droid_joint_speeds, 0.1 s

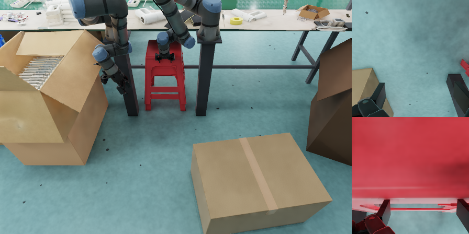R joints -324 -151 -147 11 68 -232, 63 -5 505, 46 0 -89, 0 -100 1, 83. L joints -247 -153 -145 37 111 -247, -318 216 528, 0 -38 -92, 100 1 0, 86. Camera -1394 -103 1449, 68 1 -73, 1 -100 -1

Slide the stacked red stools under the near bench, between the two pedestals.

[0.23, 0.09, 0.01, -0.22, 0.07, 0.24, 0.05, 0.00, 0.00, 0.00, 0.00, 0.00, 0.00, 0.01]
